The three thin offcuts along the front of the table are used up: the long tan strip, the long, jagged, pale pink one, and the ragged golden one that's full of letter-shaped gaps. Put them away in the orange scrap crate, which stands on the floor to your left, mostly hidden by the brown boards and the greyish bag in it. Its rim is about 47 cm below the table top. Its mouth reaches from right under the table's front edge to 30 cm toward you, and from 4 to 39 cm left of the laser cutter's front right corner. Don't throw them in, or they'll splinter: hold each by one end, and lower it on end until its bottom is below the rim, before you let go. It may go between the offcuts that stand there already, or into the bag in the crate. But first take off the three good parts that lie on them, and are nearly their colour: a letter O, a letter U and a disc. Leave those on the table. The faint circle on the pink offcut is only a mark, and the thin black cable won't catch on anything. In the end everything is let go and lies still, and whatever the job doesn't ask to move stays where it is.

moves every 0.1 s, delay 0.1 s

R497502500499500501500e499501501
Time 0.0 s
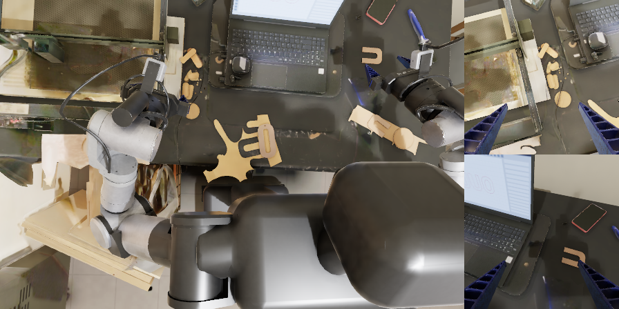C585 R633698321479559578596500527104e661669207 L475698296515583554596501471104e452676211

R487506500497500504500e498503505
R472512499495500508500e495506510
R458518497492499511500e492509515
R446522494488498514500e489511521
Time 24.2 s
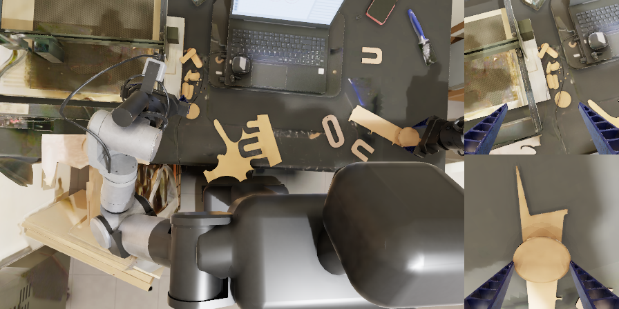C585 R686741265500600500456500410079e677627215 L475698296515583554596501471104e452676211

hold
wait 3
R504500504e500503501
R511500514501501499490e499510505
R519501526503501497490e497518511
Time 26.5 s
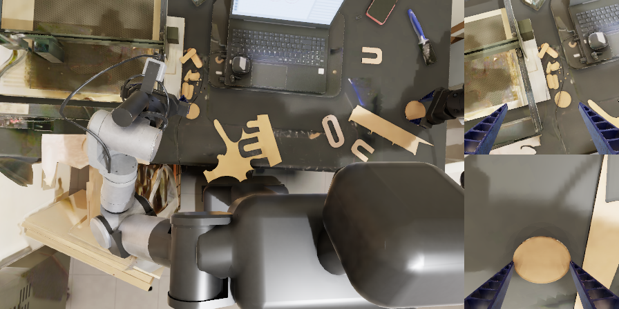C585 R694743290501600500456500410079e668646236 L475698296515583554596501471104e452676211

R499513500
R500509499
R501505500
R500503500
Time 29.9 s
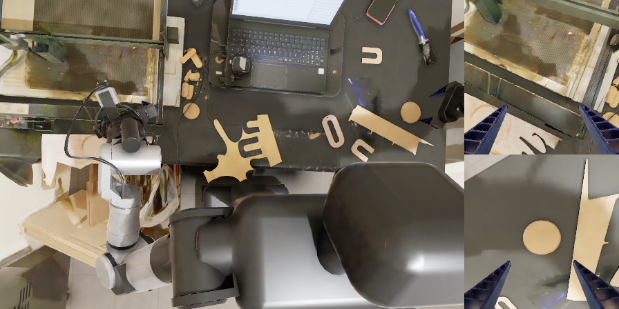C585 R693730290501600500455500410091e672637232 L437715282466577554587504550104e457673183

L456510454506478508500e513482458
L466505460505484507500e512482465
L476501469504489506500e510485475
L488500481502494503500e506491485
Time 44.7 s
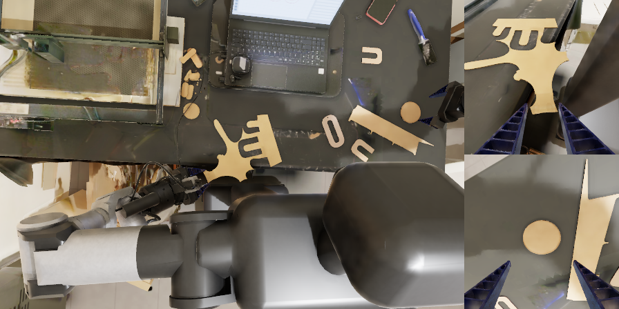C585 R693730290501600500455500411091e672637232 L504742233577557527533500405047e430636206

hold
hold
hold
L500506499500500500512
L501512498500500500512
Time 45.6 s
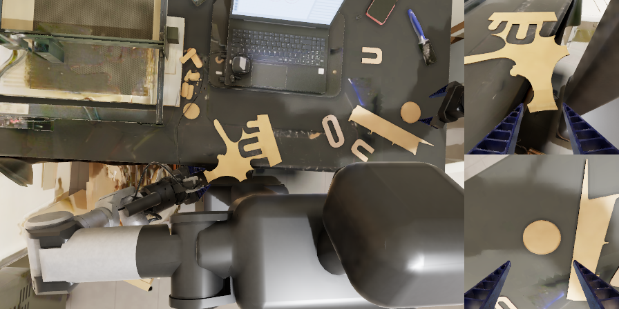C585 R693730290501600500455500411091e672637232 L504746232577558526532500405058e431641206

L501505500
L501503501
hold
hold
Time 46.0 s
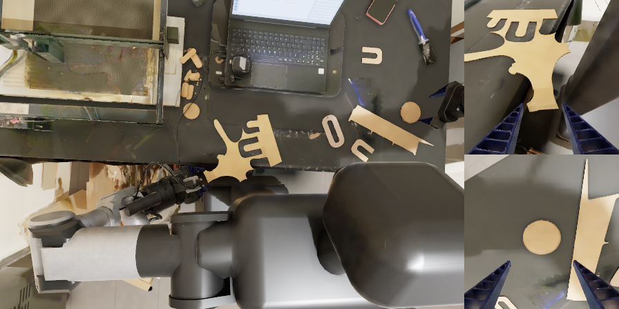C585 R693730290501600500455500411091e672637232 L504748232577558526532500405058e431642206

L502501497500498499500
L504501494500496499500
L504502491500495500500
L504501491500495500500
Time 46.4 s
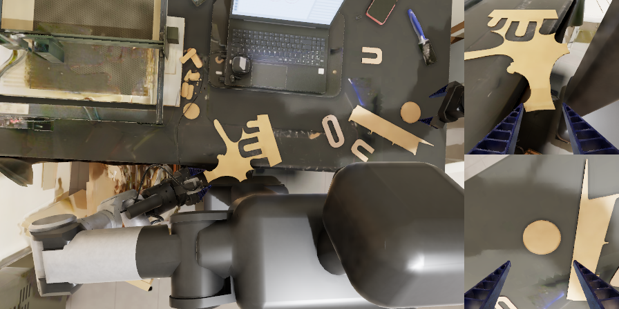C585 R693730290501600500455500411091e672637232 L505748231576557530536500407058e432643203

L504501491500495500500
L504501492500496500500
L506502498
L507504504
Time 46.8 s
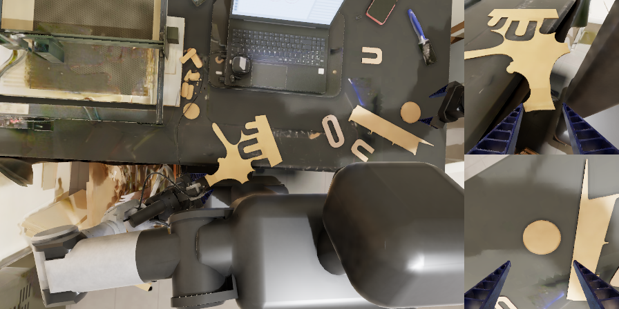C585 R693730290501600500455500411091e672637232 L507749228575557533541500409058e433644199

L510504508
L510505508
L507502505
L502501502500499500460
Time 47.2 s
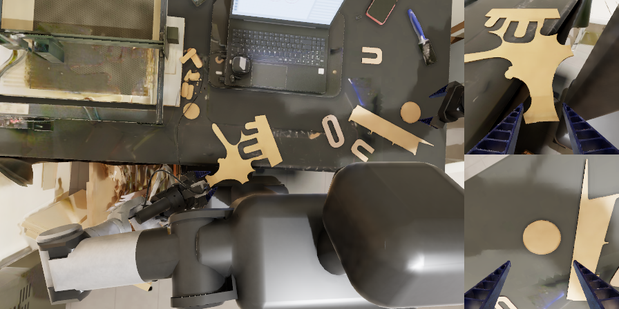C585 R693730290501600500455500411091e672637232 L510751230575557533541500409058e434647199

L500500501500499500460
L500500500500500500460
L500500500500500500460
L500500500500500500460
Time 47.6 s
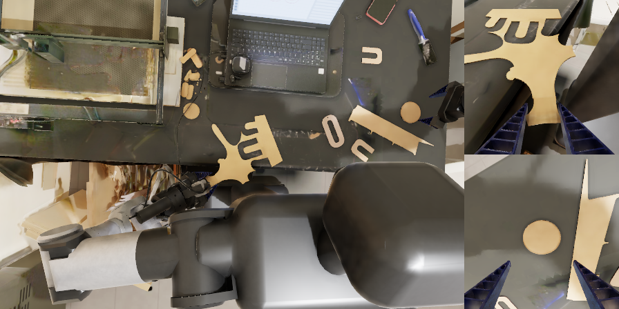C585 R693730290501600500455500411091e672637232 L510751230575557534541500409046e434647198

L500495500
L500490500
L500486500502500497490
L501485500502500495490
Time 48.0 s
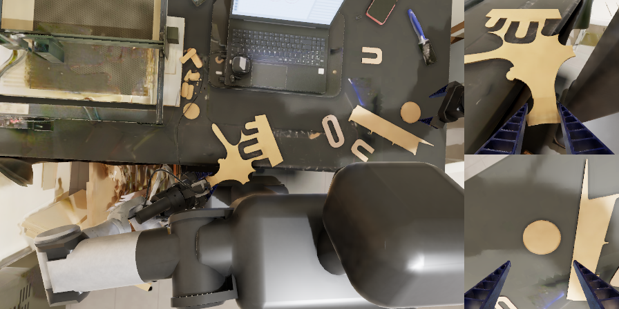C585 R693730290501600500455500411091e672637232 L511747231576555535541500409046e433645198

L499486499502500496490
L499491500
L500490500502500497490
L501486500503500495490
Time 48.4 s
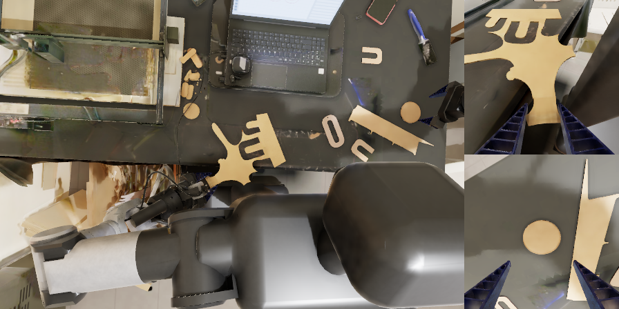C585 R693730290501600500455500411091e672637232 L511742231578551536541501409046e432643199

L500490499501500496490
L499497498
hold
hold
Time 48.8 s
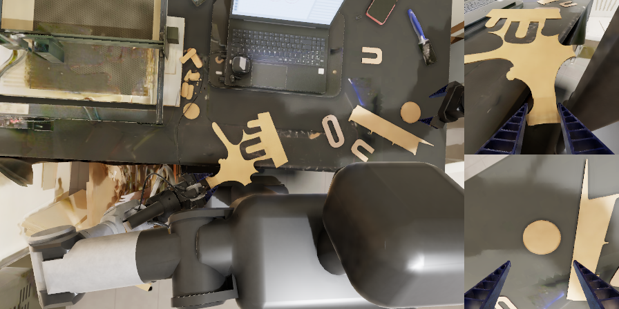C585 R693730290501600500455500411091e672637232 L511740230580548536541500409046e432642200

hold
L498497501501501499490e499498503
L492492503501504498490e496492511
L482486504500508498490e494483521
L472479506500511499490e493473528
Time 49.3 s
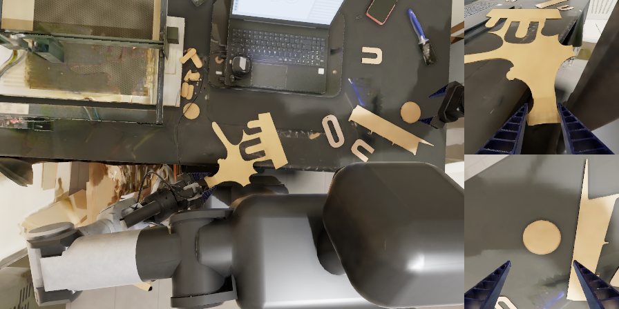C585 R693730290501600500455500411091e672637232 L507736231583545532536499407046e431637204

L464473506498513500490e494465530
L457468505496513501490e496459528
L451464504494512503490e500455522
L449461501492510504490e503454514
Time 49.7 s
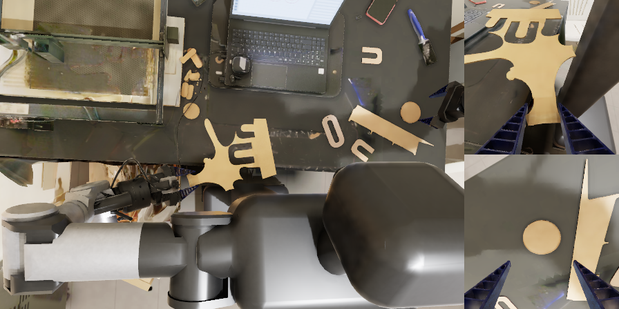C585 R693730290501600500455500411091e672637232 L491723232587547513518492402046e430622213

L452461499492507505490e505457506
L459465497492504505490e506463500
L469471497494502504490e506472497
L481482498497501503490e504483497
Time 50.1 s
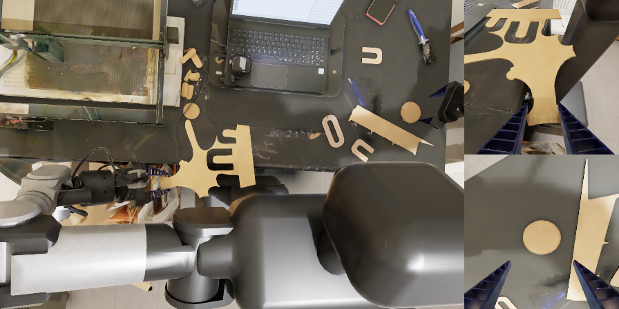C585 R693730290501600500455500411091e672637232 L474708231585553501512482402046e431608216

L493494499e502493498
hold
hold
hold
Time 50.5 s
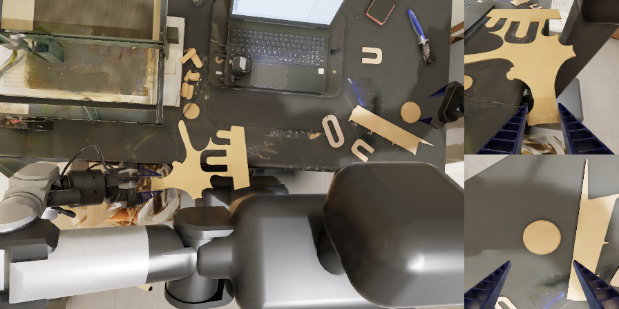C585 R693730290501600500455500411091e672637232 L472707231584554500512481403046e432605215

hold
L485506490498498505490e501497498
L446518462493495517490e502491495
L401521424486493530490e505484491
L379506393481494536490e506480489
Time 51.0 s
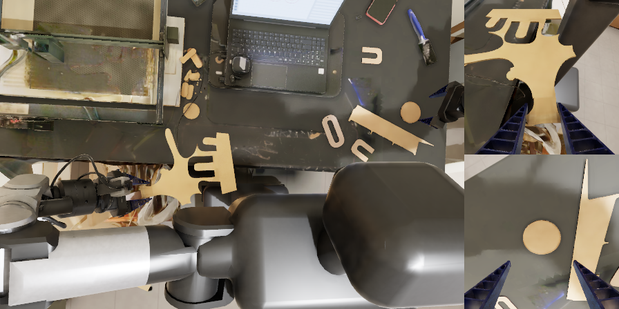C585 R693730290501600500455500411091e672637232 L451712216570572499522476405046e433602214

L426496429488497522490e504487493
L441484437489499518490e504489495
L449482445490500516490e504490496
L466485462492500511490e503493498
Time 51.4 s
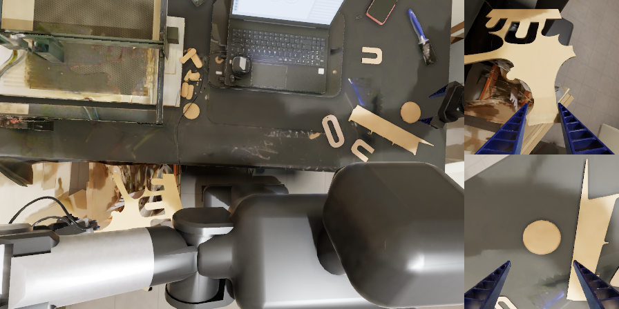C585 R693730290501600500455500411091e672637232 L421708186544588485534468411046e434597211

L494497493
hold
hold
hold
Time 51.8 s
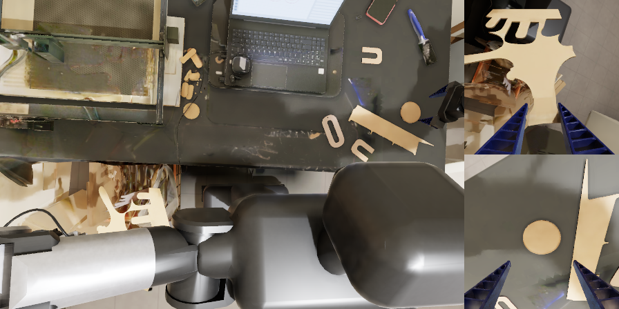C585 R693730290501600500455500411091e672637232 L419707184543589484534468412046e435597211

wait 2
L498503500e499503500
L494511501501502502490e497508501
L488523502501504504490e494515502
L482534503501506505490e492523503
L477545505502508507490e490530503
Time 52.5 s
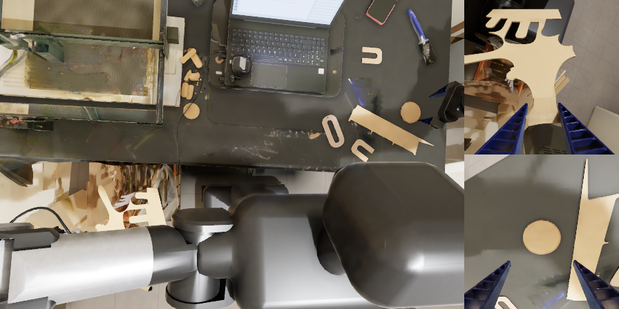C585 R693730290501600500455500411091e672637232 L415716185537591483531471409046e433602212

L474553506502510509490e491536503
L474560508502511510490e492541504
L475566512503511511490e494547504
L477570515503512512490e497552505
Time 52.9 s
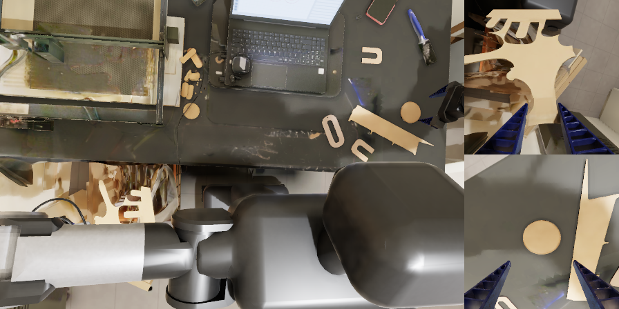C585 R693730290501600500455500411091e672637232 L404741188521596482520478405046e430619213

L481572516503512513490e501555504
L486573518503512513490e506557503
L491572518503512514490e512559502
L497567517502511515490e517557501
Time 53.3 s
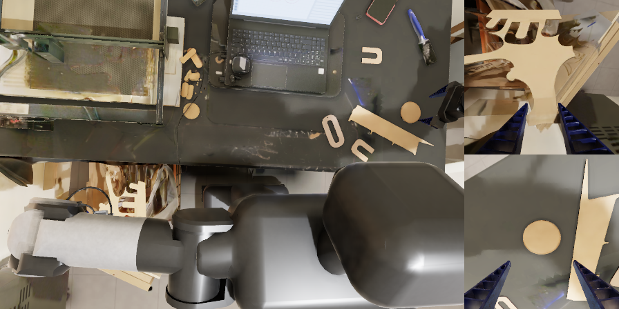C585 R693730290501600500455500411091e672637232 L397771195498599485506485401045e432642214

L504563515502509514490e522556501
L511557515502508514490e527554500
L515550510500507514490e531550499
L521543508499506514490e534546500
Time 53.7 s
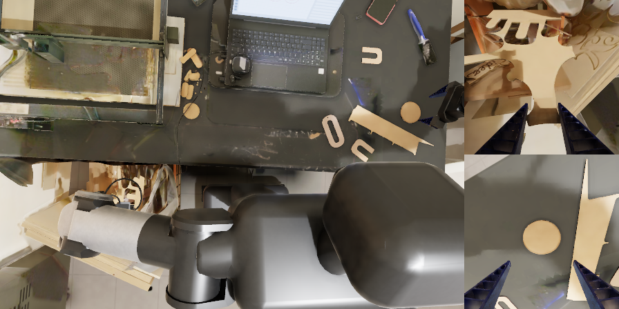C585 R693730290501600500455500411091e672637232 L401795201476596488497486401045e443664214

L523535506499506513490e535540499
L526527505498505512490e535534498
L525520502498503511490e534528498
L525515498498502510490e532524498
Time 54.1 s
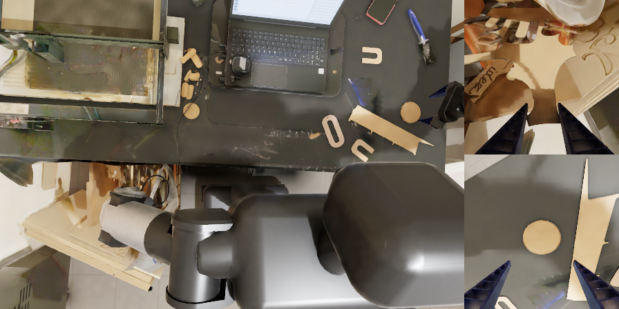C585 R693730290501600500455500411091e672637232 L412807202459590487492483402045e456679214

L522510496497502508490e528519498
L519506495497501506490e523513498
L513503497498500505490e516509499
L508501498499501503490e510505499
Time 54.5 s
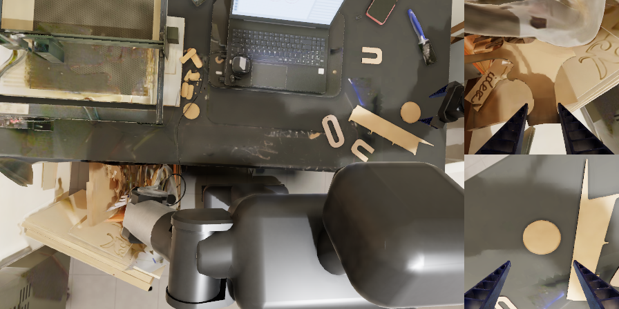C585 R693730290501600500455500411091e672637232 L421810200450585485493478403045e466685213

L503500500e503502499
hold
hold
hold
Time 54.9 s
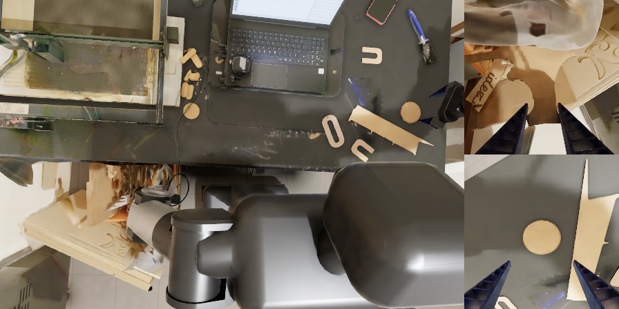C585 R693730290501600500455500411091e672637232 L421810200449585485492478403045e468686213

hold
L500500500500500500536
L500500500500500500536
L500500500500500500530
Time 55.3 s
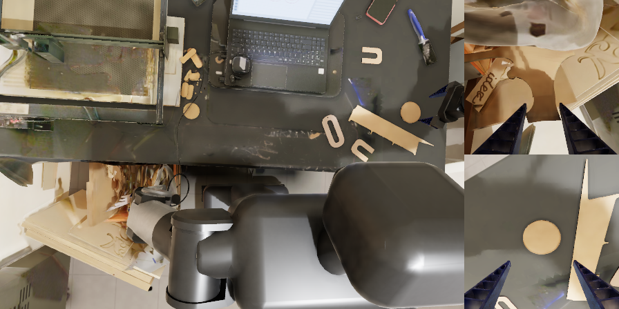C585 R693730290501600500455500411091e672637232 L421810200449585485492478403069e468686213

L500500500500500500511
hold
hold
hold
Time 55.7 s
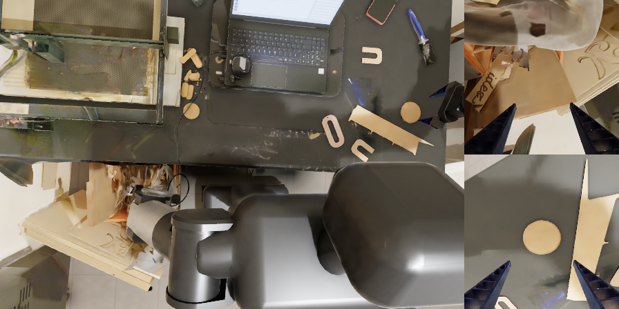C585 R693730290501600500455500411091e672637232 L421810200449585485492478403079e468686213

hold
hold
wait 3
R498502498e500502500
R492508493499499500500e501504495
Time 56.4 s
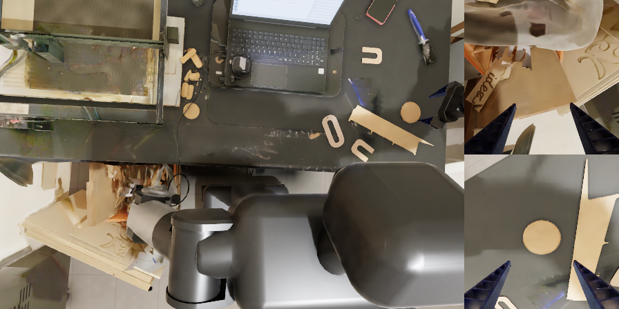C585 R693730290501600500455500411091e673638231 L421810200449585485492478403079e468686213

R484516487498499500500e502506488
R475521482498500500500e504508482
R469522478e505507476
R464519476e505506473
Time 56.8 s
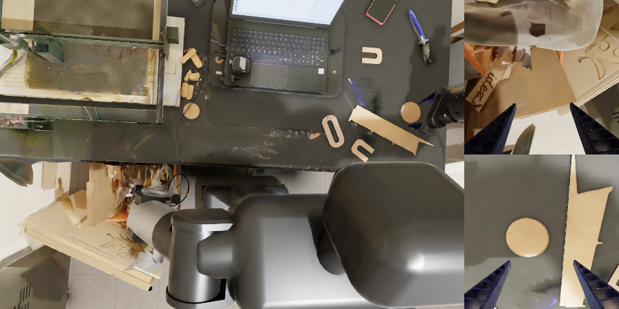C585 R685737283501600498455499411091e674640225 L421810200449585485492478403079e468686213

R463515476e504504473
R465510479501499501500e503502476
R471506484502500501500e502501480
R481503490e501500487
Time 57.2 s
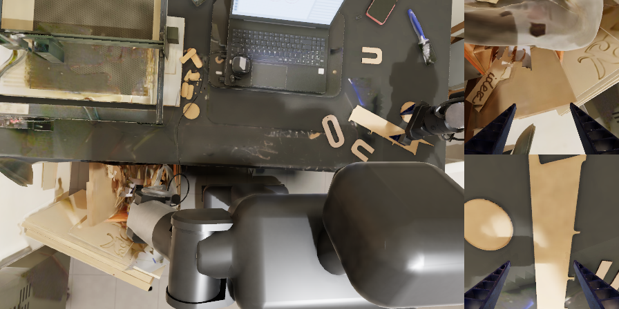C585 R672742275501600499454500411091e675641217 L421810200449585485492478403079e468686213

R491501496e500500495
R498500500
hold
hold
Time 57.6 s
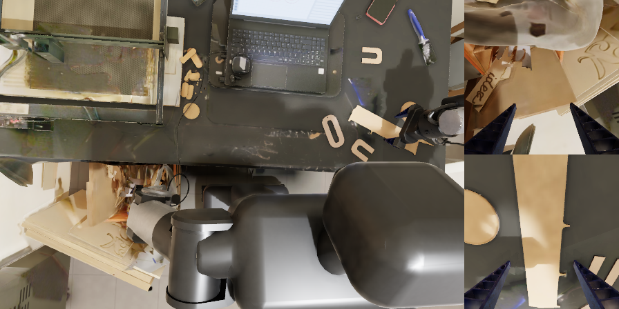C585 R670742274501600499455500411091e675642215 L421810200449585485492478403079e468686213

hold
R500508500501500500487
R500517500500500500487
R500515498499500501492
R500508500
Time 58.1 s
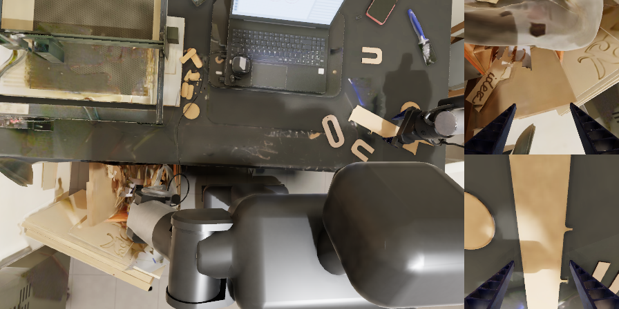C585 R670747273500600499455499411079e674644215 L421810200449585485492478403079e468686213

R500504501
R499503501
hold
R500501501
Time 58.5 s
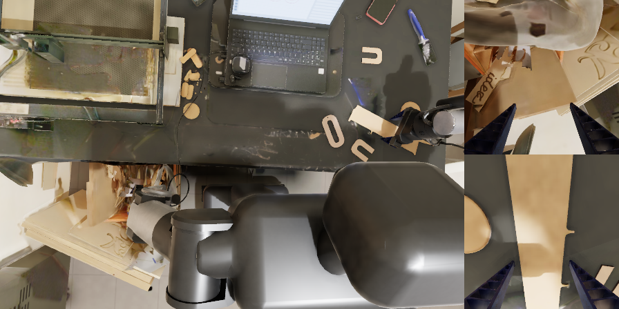C585 R670748274500600499455499411079e674645215 L421810200449585485492478403079e468686213

R500501500500500500460
R500501500500500500460
R500501500500500500460
R500501500500500500460
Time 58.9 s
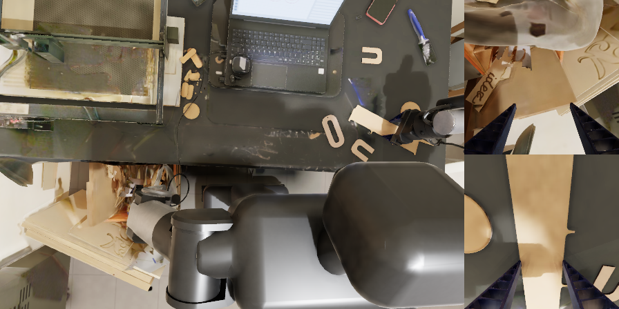C585 R670748274500600500455500411060e674645215 L421810200449585485492478403079e468686213

R500501500500500500460
R500501499500500500460
R500496499
R500491500
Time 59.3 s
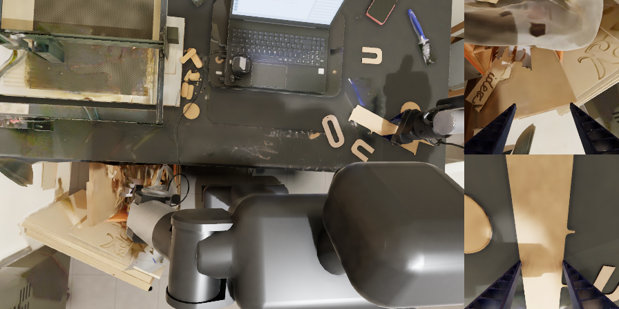C585 R670747274500600500455500411060e674644215 L421810200449585485492478403079e468686213

R499482500
R499478500
R500479500
R499482500
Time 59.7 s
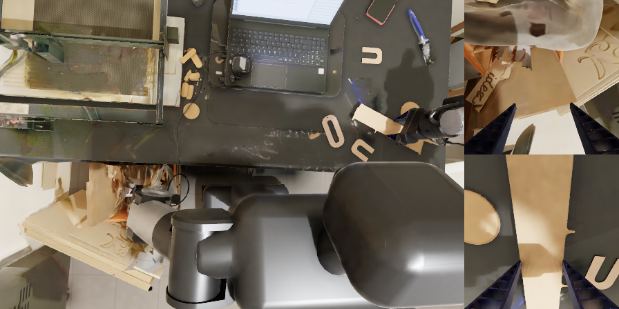C585 R670740274500600500455500411060e676640214 L421810200449585485492478403079e468686213

R499489499
R499496499
hold
hold
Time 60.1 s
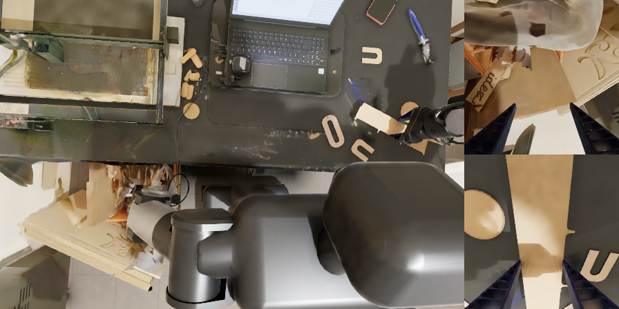C585 R670737274500600500455500411060e676637214 L421810200449585485492478403079e468686213

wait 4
R487499499
R474499498500499500490
R465499498
R463499498500497500490
R465499499501497500490
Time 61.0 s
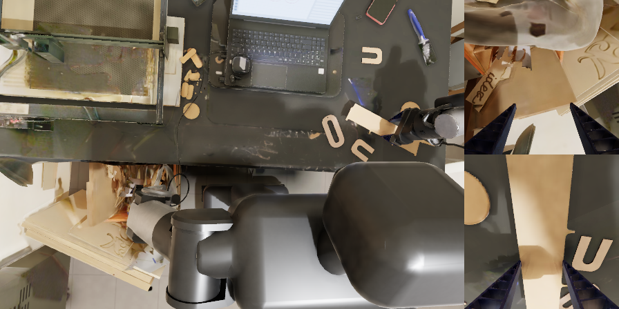C585 R658737273500600499455500411060e676638214 L421810200449585485492478403079e468686213

R465499499500497500490
R464498499
R461498500501497501490
R476499500
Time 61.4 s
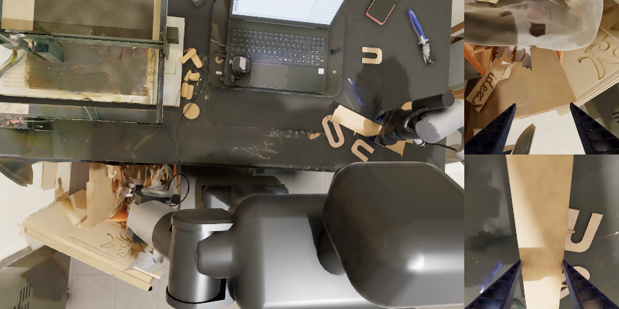C585 R644736272501600500457500410060e675642216 L421810200449585485492478403079e468686213

R476499499
R471498500500499500490
R460498499500497501490
R477498501
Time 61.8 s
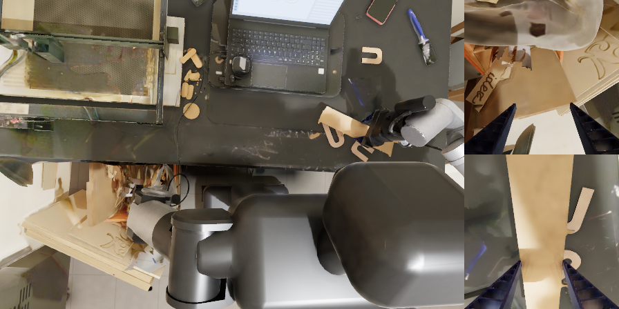C585 R633736271500600499459499409060e673647219 L421810200449585485492478403079e468686213

R476499500
R470499499501498499490
R460498498501496501490
R476498500
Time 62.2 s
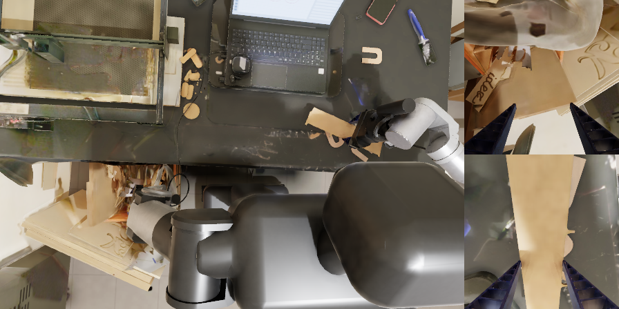C585 R621735270500600500461500408060e670653223 L421810200449585485492478403079e468686213

R477499500
R470500498
R461500496500497501490
R462501496500497500490
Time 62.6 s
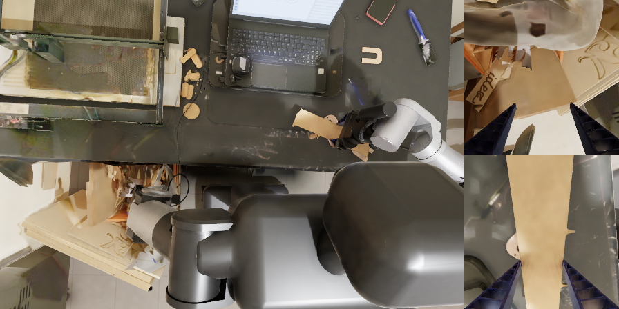C585 R610735269500600499462499407060e664660228 L421810200449585485492478403079e468686213

R462502496501497500490
R462502495501497500490
R463502494e480510522
R463502494500497501490e480506524
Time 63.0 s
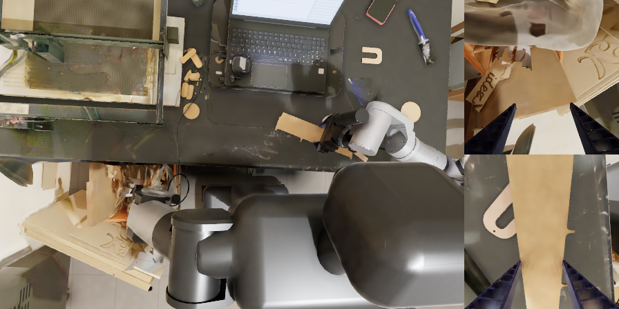C585 R595736267501600499463500407060e656667234 L421810200449585485492478403079e468686213

R464503495500496500490
R479502497
R478502497
R471503497501499500490e480502521
